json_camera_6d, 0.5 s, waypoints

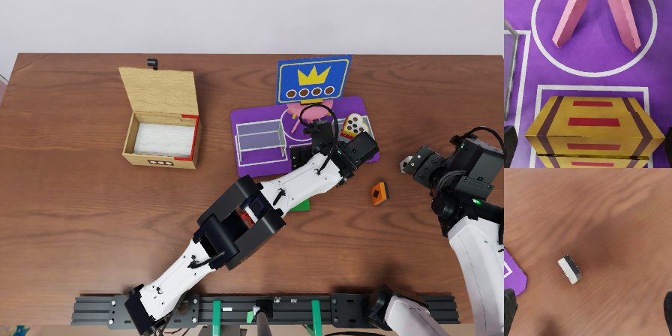R 425 -2 680, 40 -30 87, 82 53 -20, 93. L 161 -44 815, -11 -29 95, 99 -13 7, 93. Camera 793, 1 -35 -94
{"right": {"position": [0.425, -0.002, 0.680], "rotation": [0.402, -0.794, -0.456, 0.824, 0.531, -0.198], "gripper": 0.093}, "left": {"position": [0.161, -0.044, 0.815], "rotation": [-0.102, -0.947, -0.305, 0.989, -0.130, 0.073], "gripper": 0.093}}

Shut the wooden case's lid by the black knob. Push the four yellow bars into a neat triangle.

{"right": {"position": [0.425, -0.002, 0.680], "rotation": [0.401, -0.794, -0.457, 0.824, 0.531, -0.198], "gripper": 0.094}, "left": {"position": [0.168, -0.032, 0.770], "rotation": [-0.107, -0.948, -0.301, 0.988, -0.134, 0.071], "gripper": 0.094}}
